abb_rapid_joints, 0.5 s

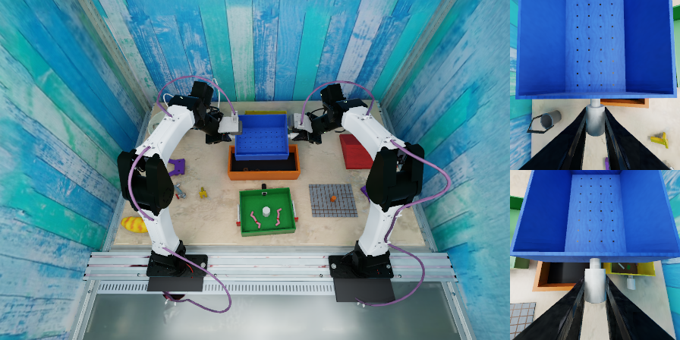R joints 12 114 98 -51 -37 -76, 428 -105 163, 17 66 -73, 97 2 25, 22. L joints -13 111 102 -60 23 75, 420 141 170, 22 -45 -87, -97 -2 -24, 22. Camera -108 22 852, 49 3 -87, 1 -100 -2
T_ROB_R: MoveAbsJ [12.4,113.6,97.5,-50.8,-37.3,-76.2], vmax, fine, tool0;
T_ROB_R: g_MoveTo 22.0;
T_ROB_L: MoveAbsJ [-13.4,110.9,101.6,-60.2,22.7,75.0], vmax, fine, tool0;
T_ROB_L: g_MoveTo 21.9;

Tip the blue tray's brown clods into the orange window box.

T_ROB_R: MoveAbsJ [12.2,116.5,97.1,-60.3,-38.9,-74.8], vmax, fine, tool0;
T_ROB_R: g_MoveTo 0.0;
T_ROB_L: MoveAbsJ [-13.0,115.5,100.9,-66.8,28.9,74.9], vmax, fine, tool0;
T_ROB_L: g_MoveTo 0.0;
